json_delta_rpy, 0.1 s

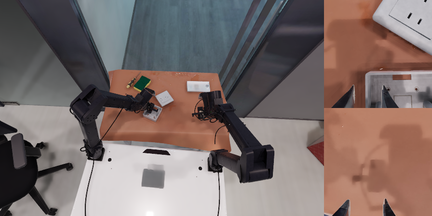R 258 -243 122, 40 10 -91, 23 -97 -1, 34. L 316 78 35, 47 -17 -87, -35 -94 -1, 26. Camera -177 -40 979, 46 3 -89, 9 -100 1

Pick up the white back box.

{"right": {"grip": 0.41}, "left": {"position": {"x": 0.2, "y": 0.1, "z": 0.6}}}
